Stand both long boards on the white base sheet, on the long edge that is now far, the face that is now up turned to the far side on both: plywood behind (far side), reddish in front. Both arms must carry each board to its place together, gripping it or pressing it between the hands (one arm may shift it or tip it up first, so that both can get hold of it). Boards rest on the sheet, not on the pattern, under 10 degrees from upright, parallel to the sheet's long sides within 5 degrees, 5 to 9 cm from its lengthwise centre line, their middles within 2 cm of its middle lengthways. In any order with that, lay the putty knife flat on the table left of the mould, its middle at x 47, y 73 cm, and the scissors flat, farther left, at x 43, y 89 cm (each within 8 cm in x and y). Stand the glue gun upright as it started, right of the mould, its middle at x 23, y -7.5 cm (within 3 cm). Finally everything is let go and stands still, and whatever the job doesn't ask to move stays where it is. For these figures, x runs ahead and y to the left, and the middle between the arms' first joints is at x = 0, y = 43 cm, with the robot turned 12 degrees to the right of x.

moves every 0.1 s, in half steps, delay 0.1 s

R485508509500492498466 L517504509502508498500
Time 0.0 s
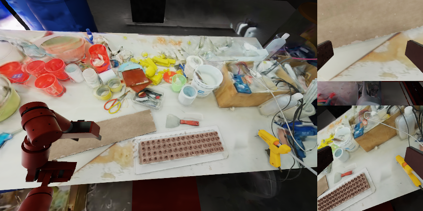C563 R653571265495563578588540474094e709564198 L428651281499600499600501505093e407626248

R465516516500482494466 L533510514502518498500
R440532530501468490481 L562514528502532496500e501480512
R419544541501458486495 L586518540504542494500e507476518
R409552546499452486500 L595520546506550494500
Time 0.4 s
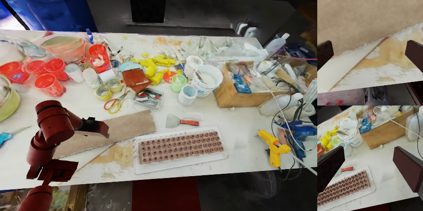C563 R645576271485563576593535489063e709564200 L439653286501600502599499487093e409624250

R402554550499450484500 L603522551508552495500
R400556552499450484500e488474533 L607522551508552495500
R400558550499448484500e481466543 L607522551506554494500
R402556550499448484500 L607520551507554492500
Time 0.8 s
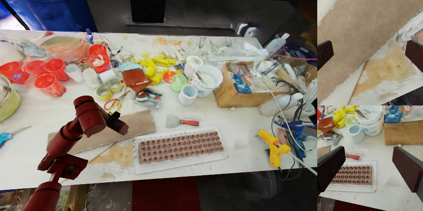C563 R622590283464567565593521529061e707561209 L464657299508599507583498445093e420620256

R402556550497450484500 L607520549507552492500
R402560550497450484500 L607522549506552494500
R401562548499448486500 L607522551506552494500
R405568544497450486500 L601520547507548492500
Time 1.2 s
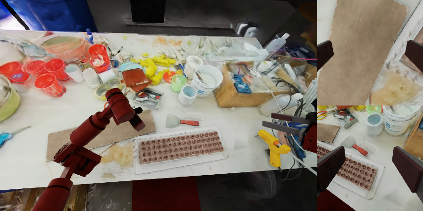C563 R606601293453572551581511558061e700556224 L484661309514599508558498419093e432616261

R409574540497452486500 L595518544507546492500
R415582536499454488500 L570516533504534496500
R420588535499456488500 L547510519502522498500
R426594531497460488500 L524506508500512498500
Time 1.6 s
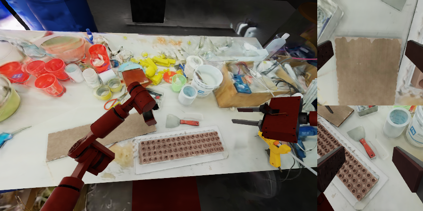C563 R589617303447578533557504582061e688559245 L502664318520598508532501405093e445610263

R432600526497462490500 L506504500
R438604522499462490500 L498504496
R440604522499464490500 L498506496
R445598520497468492500 L498506498
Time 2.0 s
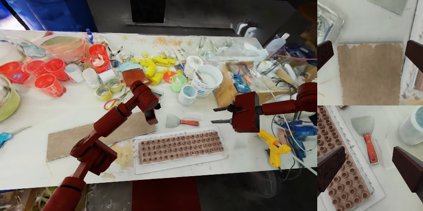C563 R576639310448584517532500595061e674569262 L504664319521598508528502404093e447609264

R447594517497470492500 L498504498
R457568511498476496500
R468544506498484498500
R480518503500492500500
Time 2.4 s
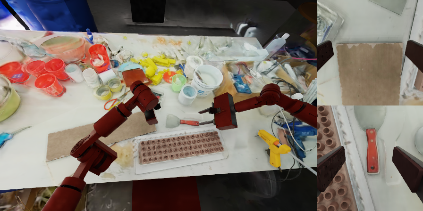C563 R568658314452587506512500599061e661581271 L504664318521598507529501404093e447609264

R488502497
R492496497
R492496497
R492494497
R492494499
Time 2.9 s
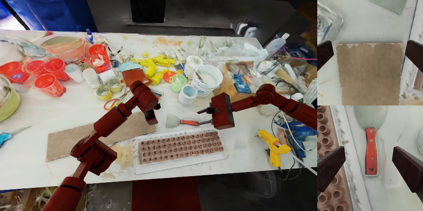C563 R567659314452587505511500599061e659582272 L504664318521598507528501404093e447609264

R496498500
hold
hold
L508518501
L514534501500498502500
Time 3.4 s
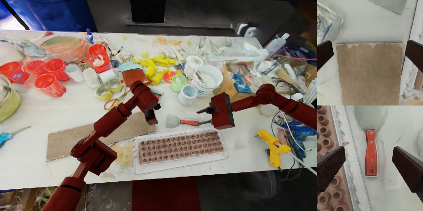C563 R567658314451587505510500599061e659582272 L504665318521598507529501404093e448610263

L526554500
L534568498500498502500
L524564498
L512556499500498498500
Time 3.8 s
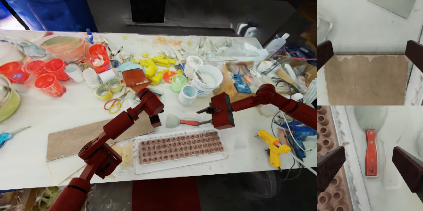C563 R567658314451587505510500599061e659582272 L509676318519598507530501405093e451614262

L502540500
L498526498500500498500
L500512500
L500504500
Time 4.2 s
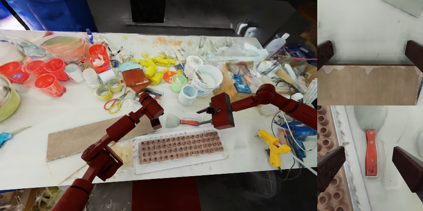C563 R567658314451587505510500599061e659582272 L510684318521597507530501405093e452618261

hold
hold
L492500499500500498500
L486500499
L476502496
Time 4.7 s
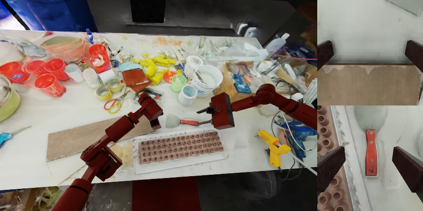C563 R567658314451587505510500599061e659582272 L509684318522597508530501405093e450619260

L470500494500500502500
L462500495500498506500
L458500495497496508500
L454500495497496508500
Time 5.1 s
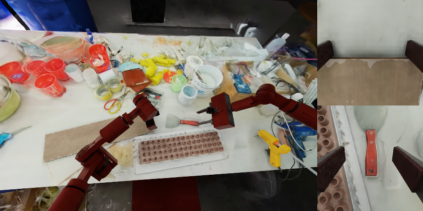C563 R567658314451587505510500599061e659582272 L503684317520598508530501405093e446620260

L452500493497498508500
L450502493495496510500
L450502493495496510500
L454500493497498508500e488510495
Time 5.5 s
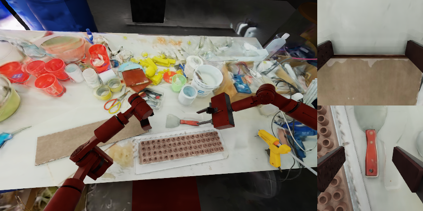C563 R567658314451587505510500599061e659582272 L493683316514599506532501405093e441620260

L458500493497498508500e490512493
L478502497
L494500500
hold
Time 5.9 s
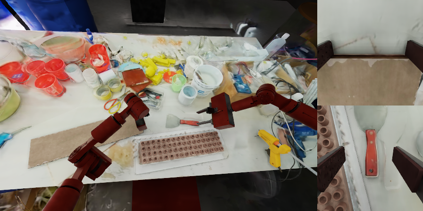C563 R567658314451587505510500599061e659582272 L487684315509599504533501406093e440621260

hold
R500516500 L482504497500498504500
R500534502 L462508493498498506500
R502558502 L451508491495496508500
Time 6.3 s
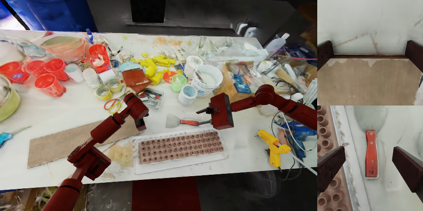C563 R566661314451587505510500599061e659585272 L484684315508600505534502406093e438621259

R502576504 L447506490495496510500
R502574502500498500500 L443502488495496510500
R500500500 L500500500500500500500
R500500500 L500500500500500500500
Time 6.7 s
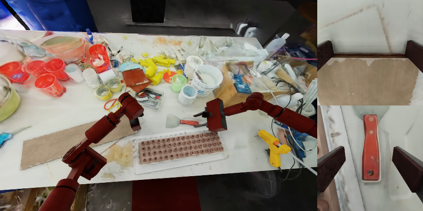C563 R567672314451587504509500600061e658591272 L475683314503600503536502407093e435621259

R498512504 L514516497
R502514496 L510506499
L506500500e502500500
hold
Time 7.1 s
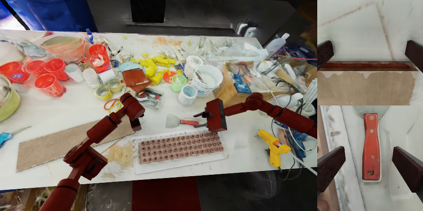C563 R567673314451587505509500600061e658591272 L478684314503600502535501406093e436621259

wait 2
R500516502 L492498497498500502500
R500532504 L482500493498500506500
R498536502 L477500490
R498534502 L473500490
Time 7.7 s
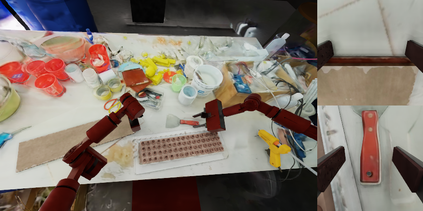C563 R566677315450587505509500600061e657593272 L475684313501600502535501406093e435621259

R498530502 L467502488
R496528500 L465500488e479518489
R498516500 L465502488e481518489
R500504500 L469502488
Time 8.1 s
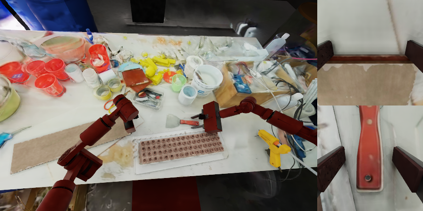C563 R566682315450587505509500600061e656597273 L468684310501600502534501406093e430624257

R500500500500500500460 L484482493
R500502500500500500460 L498464498
R500502500500500500460 L488448501500488500500
R500500500500500500467 L470440500500478500500
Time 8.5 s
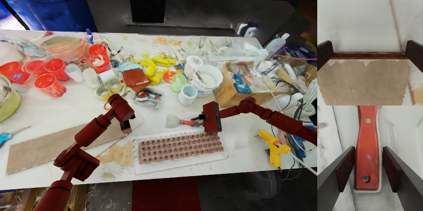C563 R566683315450587505509500600034e656597273 L465678309500600501538501408093e425623257

R500500500500500500467 L430462495500460500500
R500500498500500500467 L398486489500444500500
L385496486498438500500
L385494486500436500500
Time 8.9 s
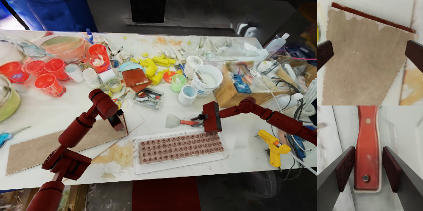C563 R566683315450587505509500600034e656597273 L449673308500600501565501424093e418622254

L383494486500436502500
L383494486500436500500
L383494486500436500500
L383494486500436500500
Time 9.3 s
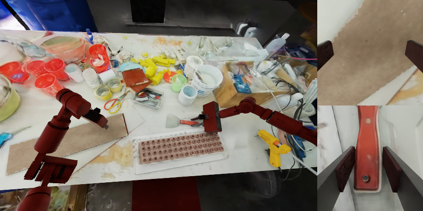C563 R566683315450587505509500600034e656597273 L421671305500600501595500469093e404624247

L383494488500436500500
L385494486498436500500
L395494487500442500500
L406494490500450500500
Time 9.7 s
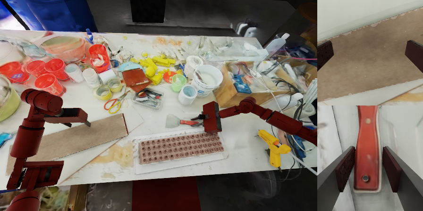C563 R566683315450587505509500600034e656597273 L400670302500600500599500511093e397623242

L432496493500464500500
L456496495500474500500
L480498499500488500500
L494500500
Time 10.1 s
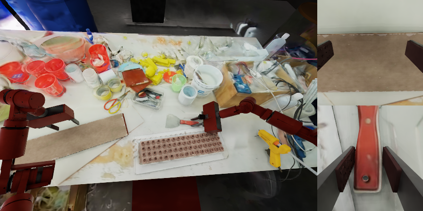C563 R566683315450587505509500600034e656597273 L387669301500600500593500536093e393620240

hold
hold
L497510510
L493522520
L490536529
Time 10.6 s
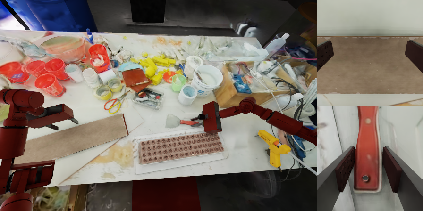C563 R566683315450587505509500600034e656597273 L386672303500600500593500536093e393620241

L488546537
L492546526
L497542510
L500532502
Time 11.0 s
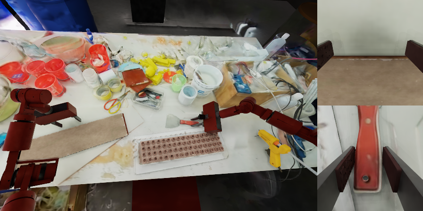C563 R566683315450587505509500600034e656597273 L384680308500600501593500536093e396619243

L500524498
L500512498
L500504500
hold
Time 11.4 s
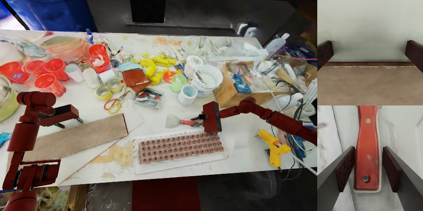C563 R566683315450587505509500600034e656597273 L384684308500600500593500536093e396621243

hold
hold
L503500492
L505500484
L506502476500502500500
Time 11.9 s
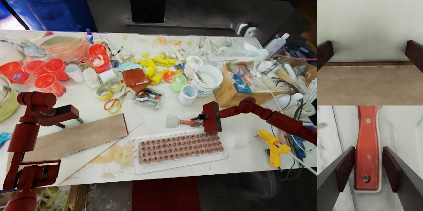C563 R566683315450587505509500600034e656597273 L385684307500600501594500535093e396622242

L506502470
L507502462498504500500
L505502458
L505502454500504500500
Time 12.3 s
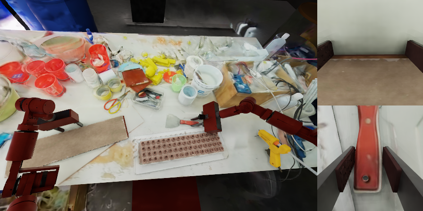C563 R566683315450587505509500600034e656597273 L386684301500600501594500533093e393627236

L505502452500506500500
L505504448498506502500
L505504450498506502500
L505502454
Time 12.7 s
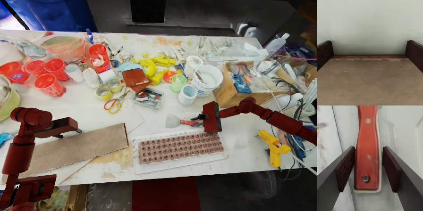C563 R566683315450587505509500600034e656597273 L387684291499600501596500529093e390632229

L503502458500504500500
L502502476
L501502492
hold
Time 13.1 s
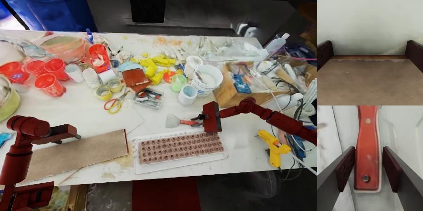C563 R566683315450587505509500600034e656597273 L388684285499600501596500527093e388635223

hold
L501500482500502500500
L503500462500504500500
L503502450498506500500
L504502446498506500500
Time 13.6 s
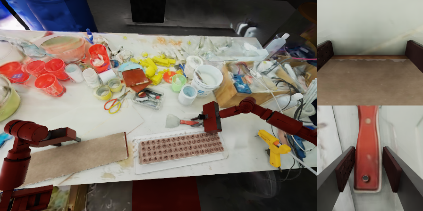C563 R566683315450587505509500600034e656597273 L389684278499600501597500525093e386637218

L502502444498508500500
L502502444500508500500
L501502448
L501502452498504500500
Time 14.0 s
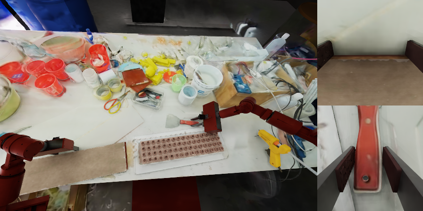C563 R566683315450587505509500600034e656597273 L389684269499600501598500521093e385640211

L502502474
L501502492
hold
hold
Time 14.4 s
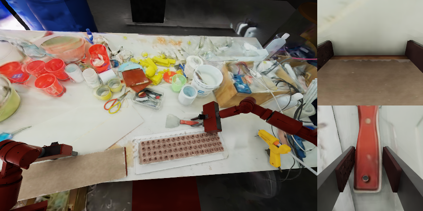C563 R566683315450587505509500600034e656596273 L389684264499600500598500519093e384641207

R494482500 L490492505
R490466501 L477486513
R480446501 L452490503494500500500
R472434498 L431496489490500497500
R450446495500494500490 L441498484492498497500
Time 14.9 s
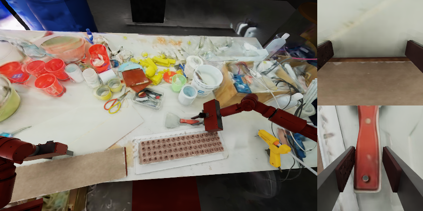C563 R564675315451587505509500600034e654593273 L382683264500600497598500518093e382638208

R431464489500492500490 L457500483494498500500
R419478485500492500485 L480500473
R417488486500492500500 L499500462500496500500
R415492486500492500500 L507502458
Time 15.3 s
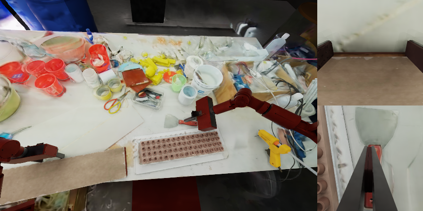C563 R547668313451587502504500600000e643590276 L375683258501600494598500521093e379635205

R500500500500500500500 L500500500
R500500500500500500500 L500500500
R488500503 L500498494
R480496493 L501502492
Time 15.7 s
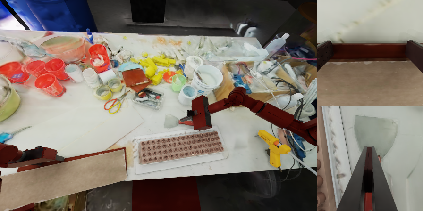C563 R543668313451587502503500600000e638590276 L375682256501600494598500521093e379636203

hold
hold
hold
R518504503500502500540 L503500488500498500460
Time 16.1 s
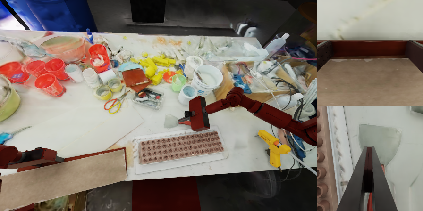C563 R541667312450587501502500600000e637590276 L375683256501600494598501521093e379637202

R536506504500504500540 L504502476500496500460
R554510508500504500540 L503502484500498500460
R561514510500506500527 L502502494500500500460
R565516510500506500511 L500484506496500498460
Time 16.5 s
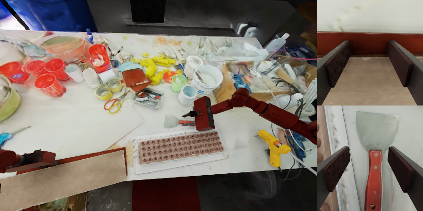C563 R552669314451587503505500600058e645590275 L375683253501600494597501523029e379637201

R566514508500506500500 L497468512492500497470
R556510508 L495458516492500497486
R546508507500504500500 L495458514492500497500
R524506504 L497476508
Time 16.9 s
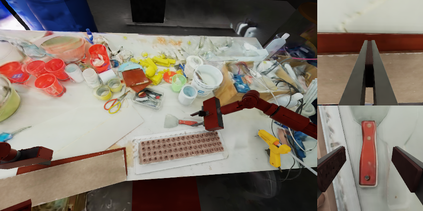C563 R563672315451587505509499600060e654591274 L375676255503599489598500522000e378633206

R506502500 L500494504
hold
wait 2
R498514498 L513496511502506498540
R496528496 L526492524504512496540
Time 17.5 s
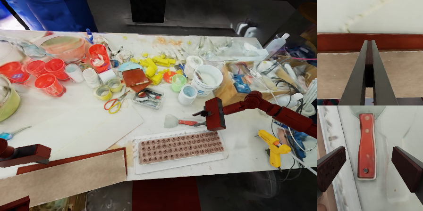C563 R565673316451587505510500600060e656591273 L375674256503599488598500521006e377631209

R494536496 L551484543508522495540
R494538496 L570476559511532493527
R496532498 L582472568513538491511
R498524498 L587472572515538489500
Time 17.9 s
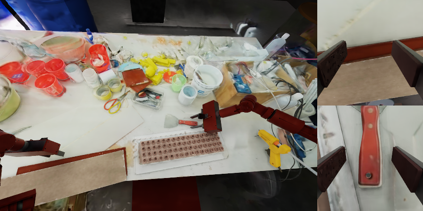C563 R564680314451587505509500600060e655595273 L389670268506600494600494499059e381630218

R498520500 L589470574515540489500
R498520500 L589470576515540489500
R498512500 L589470576517540489500
R500506500 L589470574515540489500
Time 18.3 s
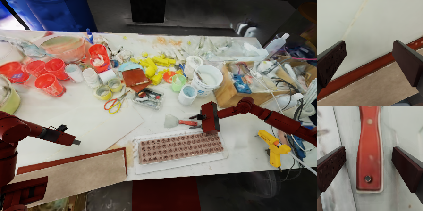C563 R564682315451587505510500600060e654597273 L406665282513599501595488472059e386628228

R500500500500500500500 L500500500500500500500
R500500500 L500500500500500500500
L517496513502510498500
L515494513502506498500
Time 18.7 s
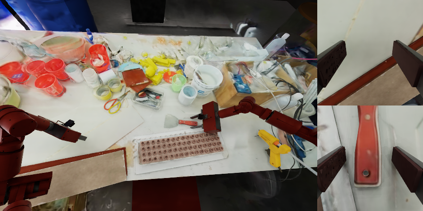C563 R565682315451587505510500599060e655597273 L413662288516599503591486460059e389627232

hold
hold
hold
hold
R500500500500500500479
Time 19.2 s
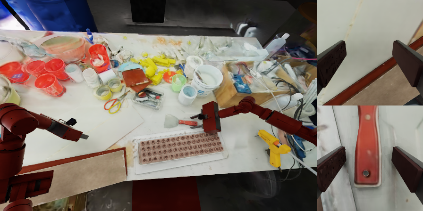C563 R565682315451587505510500599060e655597273 L413662288516599503591486461059e390627233

R500500500500500500479
R500500500500500500492
hold
hold
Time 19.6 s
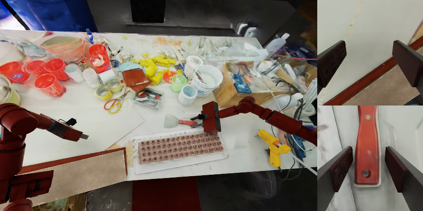C563 R565682315451587505510500599041e655597273 L413662288516599503591486461059e390627233

hold
R498502500
R498506500
R498508500
R496508500
R498504500500498500460
R500502500500498500460
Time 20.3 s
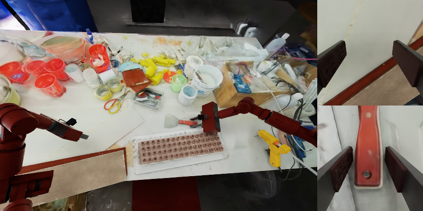C563 R565683315451587505510500600038e655598273 L413662288516599503591486461059e390627233

R500500500500500500467
R500500500500500500467
R500500500500500500467
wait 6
R498482500 L518496507502506498500
R494464500 L533492516506514496500
